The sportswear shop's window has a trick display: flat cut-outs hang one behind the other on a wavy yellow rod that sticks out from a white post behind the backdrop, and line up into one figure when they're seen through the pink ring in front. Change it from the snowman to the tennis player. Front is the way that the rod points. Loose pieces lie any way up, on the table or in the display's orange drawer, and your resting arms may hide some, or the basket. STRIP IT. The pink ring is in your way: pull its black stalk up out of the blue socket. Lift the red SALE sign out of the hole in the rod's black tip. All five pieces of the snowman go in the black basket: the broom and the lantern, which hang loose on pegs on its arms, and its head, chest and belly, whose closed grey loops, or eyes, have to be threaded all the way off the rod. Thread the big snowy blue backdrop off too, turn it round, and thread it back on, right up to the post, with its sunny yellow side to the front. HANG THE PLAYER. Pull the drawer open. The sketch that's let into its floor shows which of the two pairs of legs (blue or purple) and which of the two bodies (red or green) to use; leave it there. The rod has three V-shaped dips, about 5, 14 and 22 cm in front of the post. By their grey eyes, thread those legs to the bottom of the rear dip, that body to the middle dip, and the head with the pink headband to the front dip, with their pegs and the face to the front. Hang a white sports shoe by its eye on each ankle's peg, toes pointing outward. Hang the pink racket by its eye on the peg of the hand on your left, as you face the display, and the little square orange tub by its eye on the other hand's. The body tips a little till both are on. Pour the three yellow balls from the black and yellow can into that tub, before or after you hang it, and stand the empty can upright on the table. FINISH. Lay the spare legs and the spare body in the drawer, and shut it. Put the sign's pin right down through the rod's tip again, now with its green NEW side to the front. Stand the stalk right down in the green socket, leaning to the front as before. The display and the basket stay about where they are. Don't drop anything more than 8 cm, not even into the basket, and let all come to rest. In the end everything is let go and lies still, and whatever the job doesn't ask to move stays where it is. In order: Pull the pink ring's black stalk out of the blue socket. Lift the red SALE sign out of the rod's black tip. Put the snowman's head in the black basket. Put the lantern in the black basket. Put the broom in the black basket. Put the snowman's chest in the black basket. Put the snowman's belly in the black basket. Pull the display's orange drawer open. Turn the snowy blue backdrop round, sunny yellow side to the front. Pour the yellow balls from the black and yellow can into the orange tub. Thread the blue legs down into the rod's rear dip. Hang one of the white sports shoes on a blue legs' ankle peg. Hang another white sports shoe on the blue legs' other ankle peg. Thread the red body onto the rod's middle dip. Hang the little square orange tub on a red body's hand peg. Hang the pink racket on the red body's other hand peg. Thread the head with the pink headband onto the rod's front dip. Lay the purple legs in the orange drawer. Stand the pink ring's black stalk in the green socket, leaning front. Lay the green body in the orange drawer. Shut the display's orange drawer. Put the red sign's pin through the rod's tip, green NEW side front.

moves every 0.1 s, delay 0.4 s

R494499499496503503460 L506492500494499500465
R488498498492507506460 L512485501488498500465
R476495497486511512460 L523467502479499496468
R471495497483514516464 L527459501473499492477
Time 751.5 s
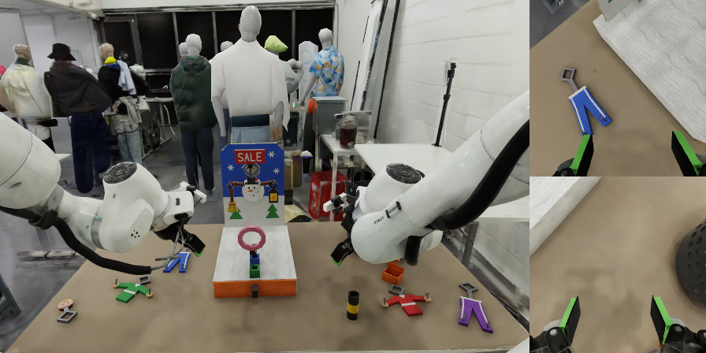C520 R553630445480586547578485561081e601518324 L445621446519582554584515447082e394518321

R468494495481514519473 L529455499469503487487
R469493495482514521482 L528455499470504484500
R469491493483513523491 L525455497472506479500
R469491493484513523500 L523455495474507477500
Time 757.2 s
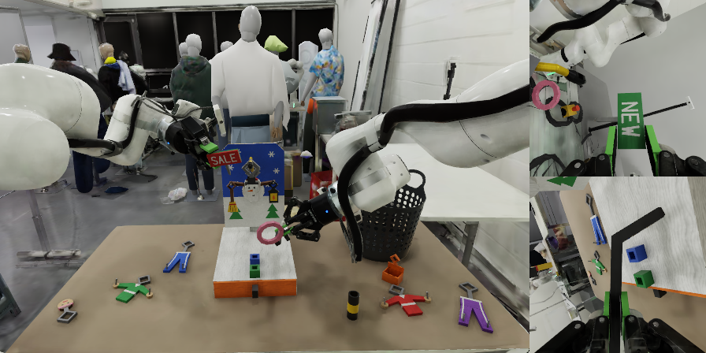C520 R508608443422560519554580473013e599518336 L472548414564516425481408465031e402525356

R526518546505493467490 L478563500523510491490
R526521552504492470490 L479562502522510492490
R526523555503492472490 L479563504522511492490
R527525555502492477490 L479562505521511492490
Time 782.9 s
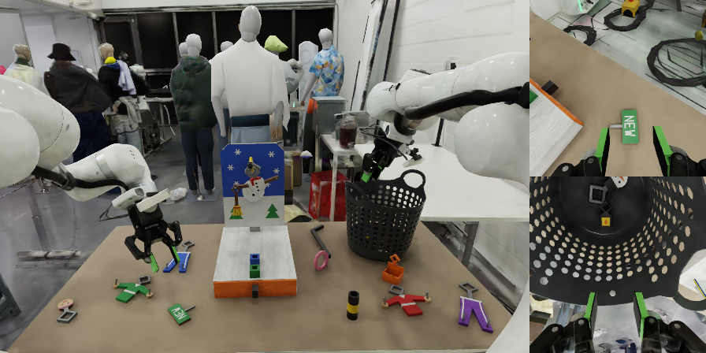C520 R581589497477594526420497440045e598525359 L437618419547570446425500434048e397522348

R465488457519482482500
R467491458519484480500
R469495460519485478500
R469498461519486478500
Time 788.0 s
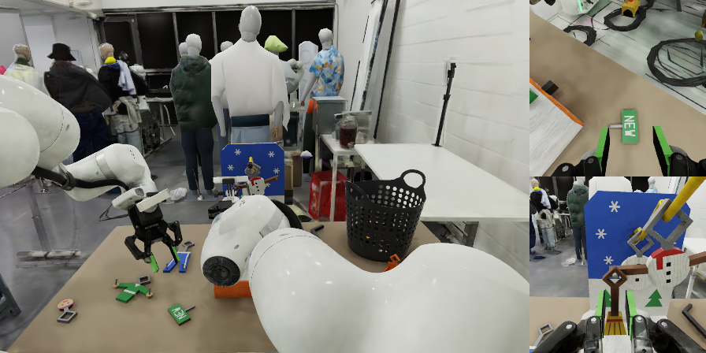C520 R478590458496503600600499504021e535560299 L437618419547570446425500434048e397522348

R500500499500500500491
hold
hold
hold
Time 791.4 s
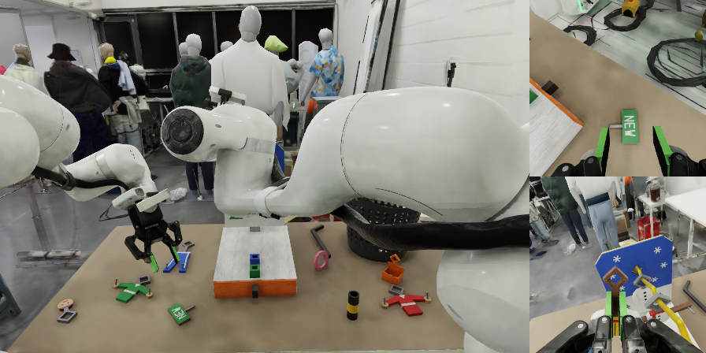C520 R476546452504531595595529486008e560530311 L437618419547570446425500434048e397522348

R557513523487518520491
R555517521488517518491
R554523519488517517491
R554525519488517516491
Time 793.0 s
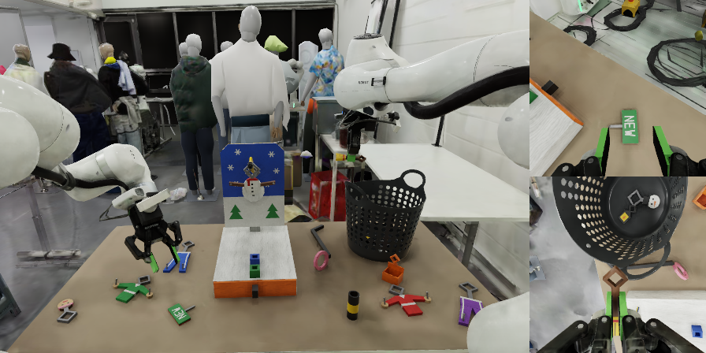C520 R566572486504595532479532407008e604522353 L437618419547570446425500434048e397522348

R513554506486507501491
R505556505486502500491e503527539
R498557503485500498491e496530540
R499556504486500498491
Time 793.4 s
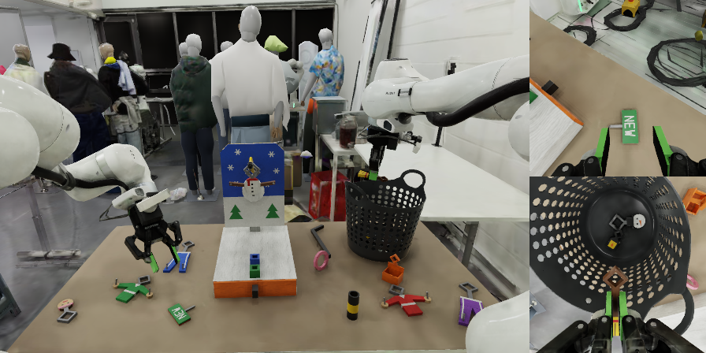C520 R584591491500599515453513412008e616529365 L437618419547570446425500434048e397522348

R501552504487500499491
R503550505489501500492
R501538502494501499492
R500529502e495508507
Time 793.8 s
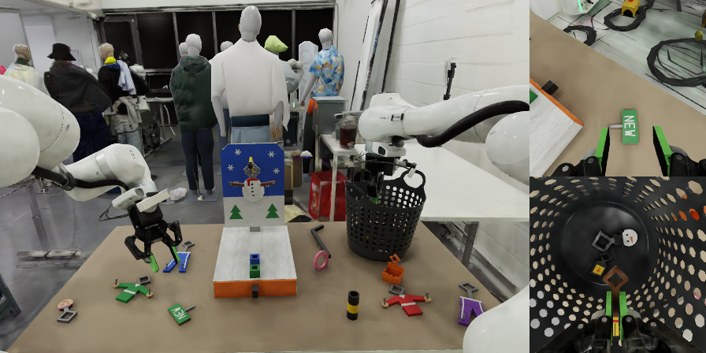C520 R586616492500600493451494413008e618541380 L437618419547570446425500434048e397522348

R501521500
R500521499
R500512500
R501504501
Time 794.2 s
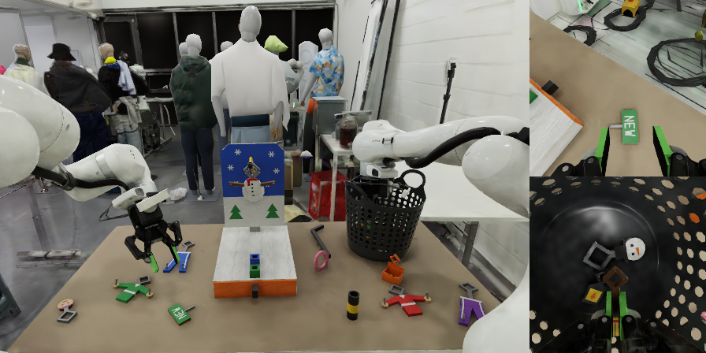C520 R586635493500598480450483415008e618553392 L437618419547570446425500434048e397522348

R501497500
R501497500
hold
hold
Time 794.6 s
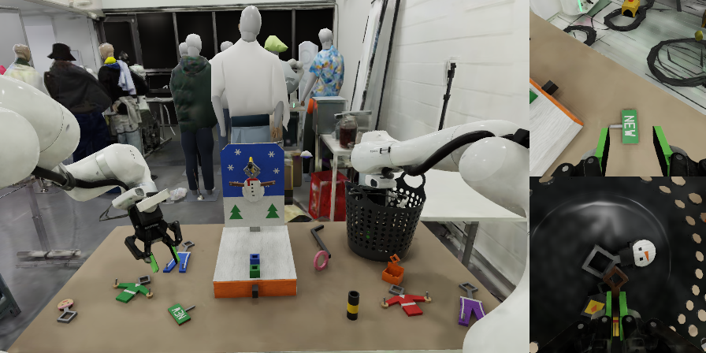C520 R586643493501598481450484415008e617554392 L437618419547570446425500434048e397522348

hold
R500500500500500500520
R500500500500500500520
R500486500500500500519
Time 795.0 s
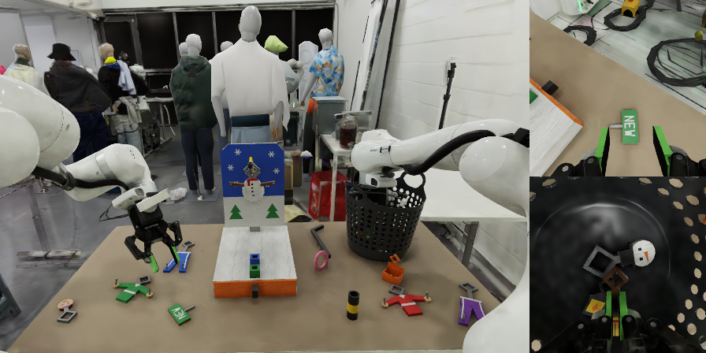C520 R586642493501598481450484415008e617553392 L437618419547570446425500434048e397522348

R500472500500500500512
R500449499504500500500
R499438498508499501500
R500433495513499501500
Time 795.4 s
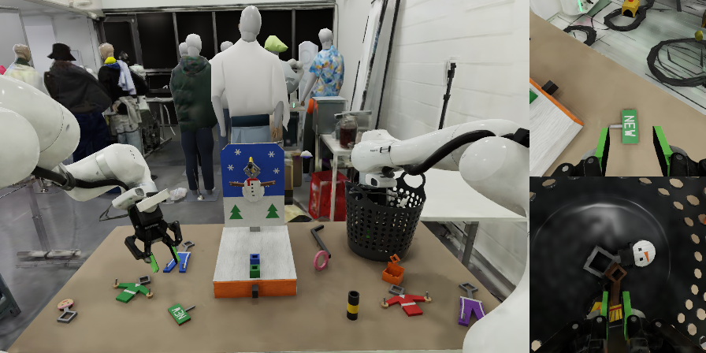C520 R586641493501598481450484415021e617552391 L437618419547570446425500434048e397522348

R501435494515500501500e491455455
R498438494515500502500e486459454
R494438495514499503500
R478444494508495509500
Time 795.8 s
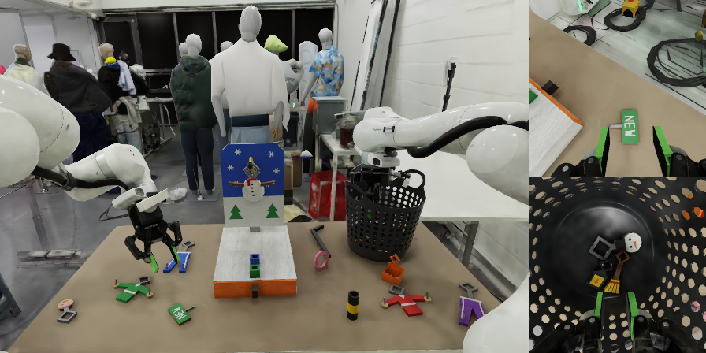C520 R586620493501599490450491414028e616544385 L437618419547570446425500434048e397522348

R463451492502491516500
R452456491497488522500
R451455490496487524500
R447462486497487523500
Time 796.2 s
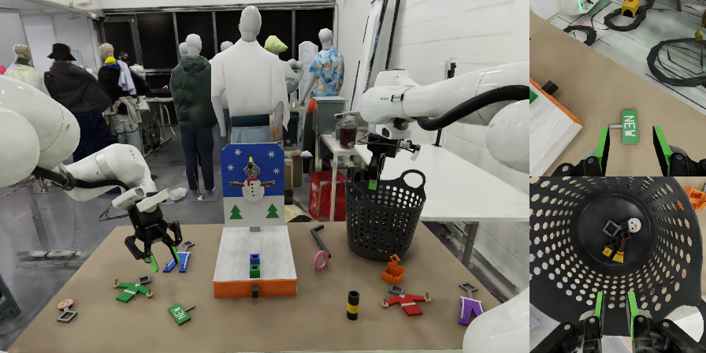C520 R585596492499600509450507413028e612530369 L437618419547570446425500434048e397522348

R444468483498487521500e498502504
R440479478501488516500e490494493
R439486477503489512500
R439498476505491509500
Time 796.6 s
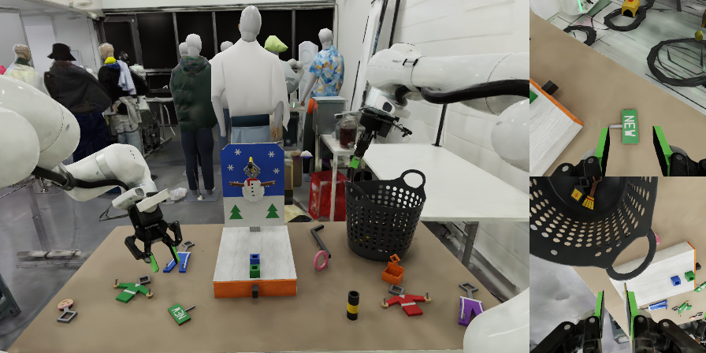C520 R564574487466594504467492406028e613530369 L437618419547570446425500434048e397522348

R439504476505491508500
R441510476506492509500
R440510476507492511500
R444512476507494513500
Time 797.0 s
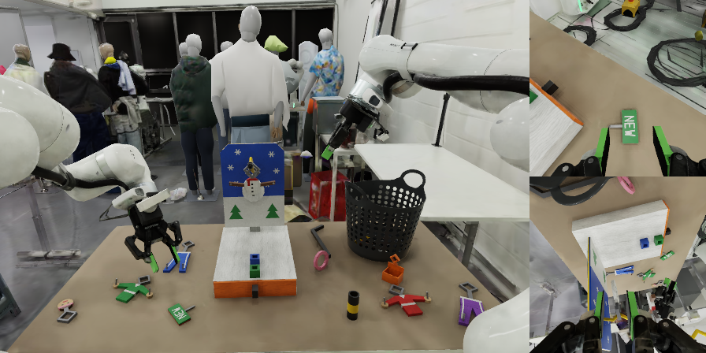C520 R542566479448585498484487402028e611529368 L437618419547570446425500434048e397522348

R448512476506495514500e481490479
R463508482504497511500e484493483
R475505488503499508500
R491501497501500504500
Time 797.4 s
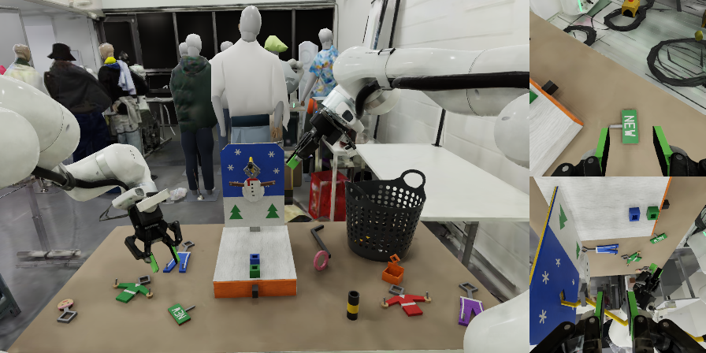C520 R513569467435576496500495400028e605525360 L437618419547570446425500434048e397522348

hold
R502499502
hold
hold
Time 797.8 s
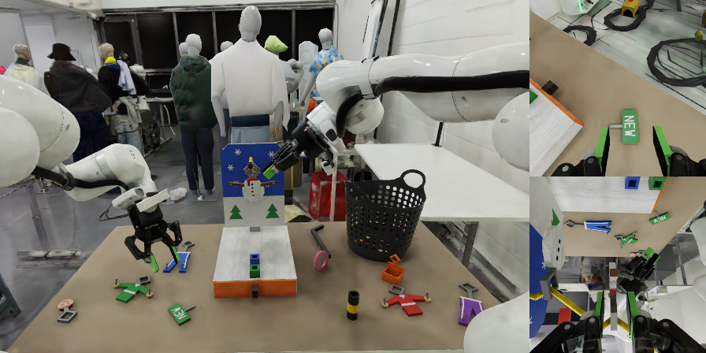C520 R499572459426567497505500400028e600522354 L437618419547570446425500434048e397522348

hold
hold
R493508501501500500500
R485516501502501500500
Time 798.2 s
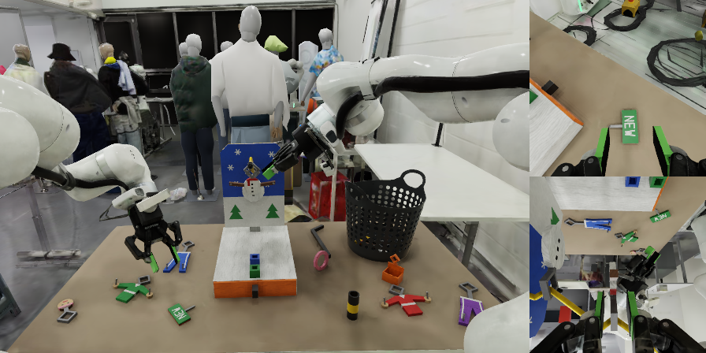C520 R499572459425566497505500400028e600523355 L437618419547570446425500434048e397522348

R480520502
R483516502
R488511502
R489510501
R493506501
R497502501
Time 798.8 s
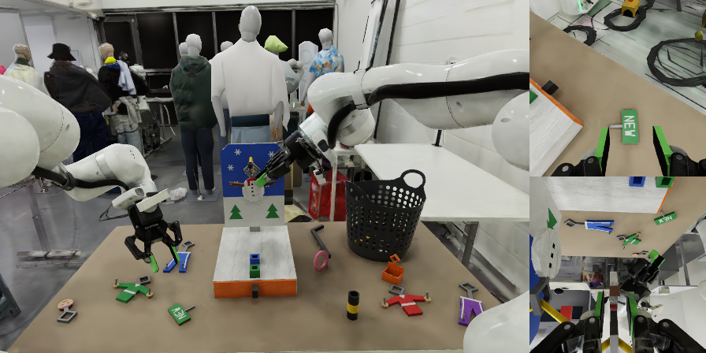C520 R493578459425566498504502400028e601523357 L437618419547570446425500434048e397522348

hold
hold
hold
hold
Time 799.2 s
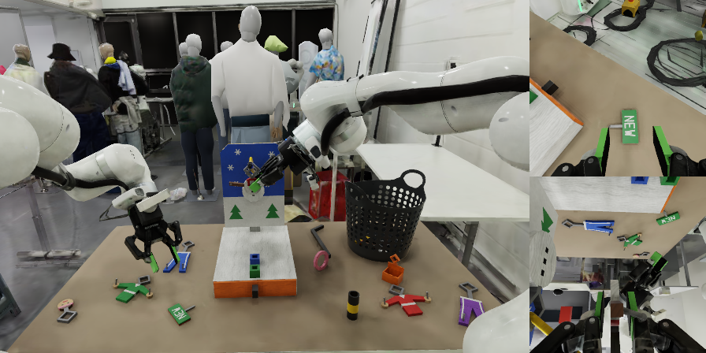C520 R489581459425566498504502400028e601525360 L437618419547570446425500434048e397522348

R500500500500500500471
R500500500500500500471
R500500500500500500474
R500500500500500500483
R500500500500500500490
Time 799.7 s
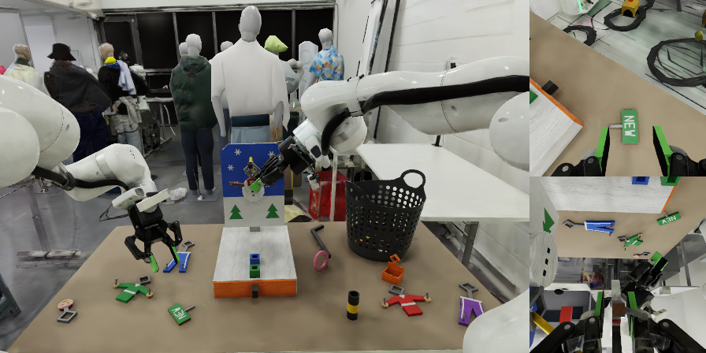C520 R489581460425566498504502400027e601525360 L437618419547570446425500434048e397522348

R500500500500500500491
R500496500500500500491
R499492499
R500486489
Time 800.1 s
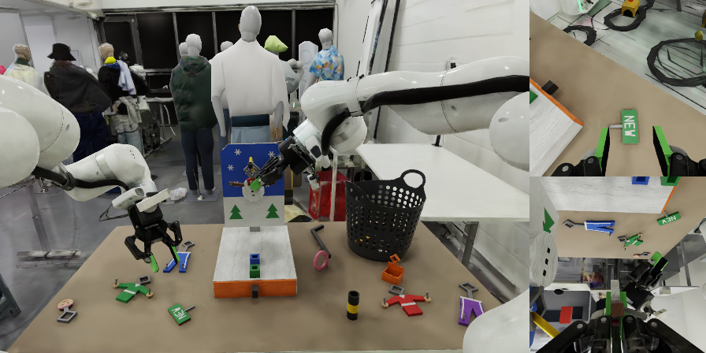C520 R489581460425566498504502400009e601525360 L437618419547570446425500434048e397522348

R501484479
R502481471
R501481470
R501482473
R502484476
R502497479
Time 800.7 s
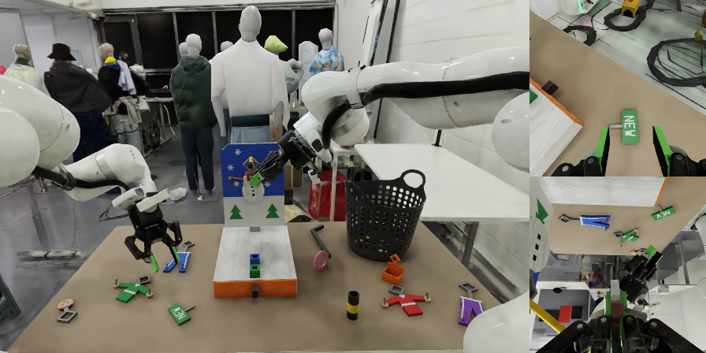C520 R489575454425566498504502400009e597522352 L437618419547570446425500434048e397522348

R503510480
R501509484
R501497488
R501488488
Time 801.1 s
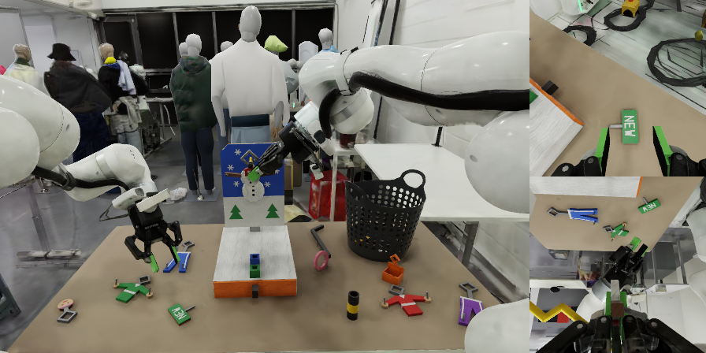C520 R489569444425567498504502400009e582520334 L437618419547570446425500434048e397522348

R502490486
R501495476
R501499467
R504499462
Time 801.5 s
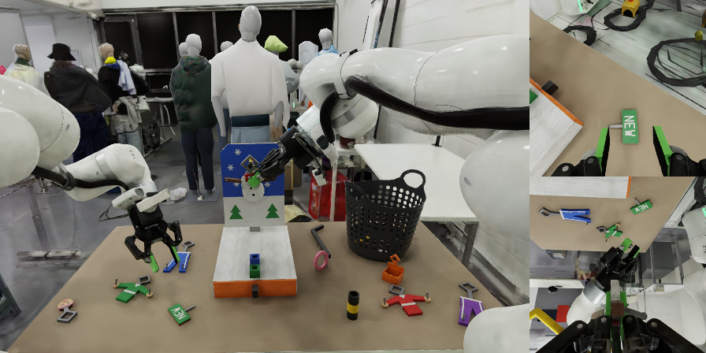C520 R490569437425566498504502400009e576522324 L437618419547570446425500434048e397522348

R506496463500501499491e497509460
R522482468496502496491e503507469
R535470472493504492491
R552464483492504489491
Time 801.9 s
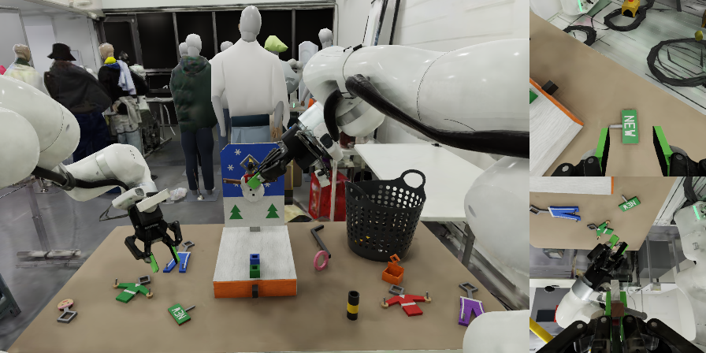C520 R490567426425566498504502400009e573524314 L437618419547570446425500434048e397522348

R556467492492504488491
R559476509492505488491
R560480519492505488491
R557489530494504489491e523484539
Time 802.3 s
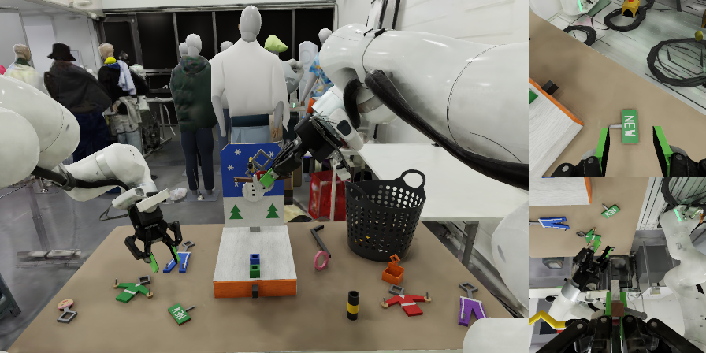C520 R501559414431572497500495400009e573526303 L437618419547570446425500434048e397522348

R555493535495504489491e526485542
R551500541497505490491
R548504542498505490491
R545510544499505490491
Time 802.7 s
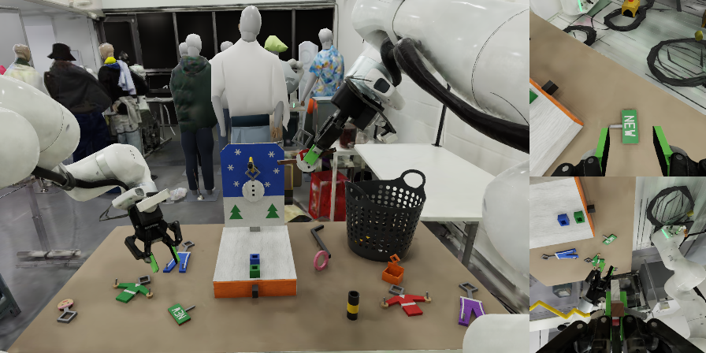C520 R523550417442582494492487401009e575524308 L437618419547570446425500434048e397522348

R543513547499505490491
R542516549500506490491
R540519549501506490491
R537523549503507489491
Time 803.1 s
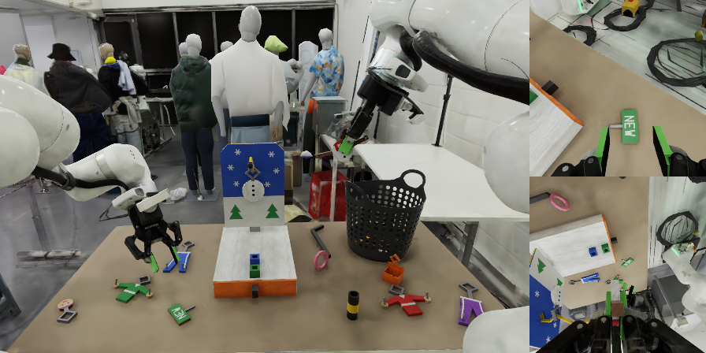C520 R547550436456590494481484403009e586519327 L437618419547570446425500434048e397522348

R535525549503507489491
R534527549504507489491
R532529550505508489491
R530531550507509488491
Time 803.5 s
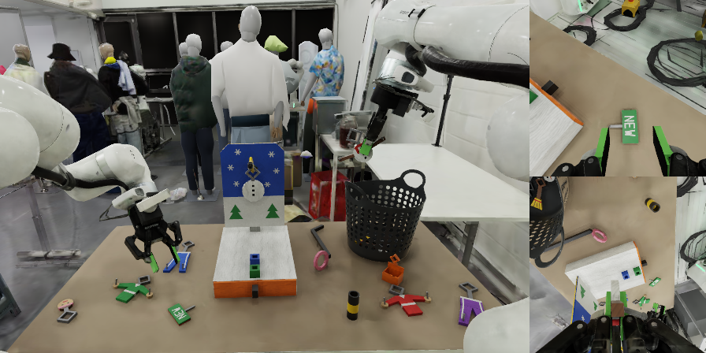C520 R563557453467594497472487405009e595519341 L437618419547570446425500434048e397522348

R528532549507509487491
R522540540502507490491
R516547531498505493491
R508554517491503496491e505521535
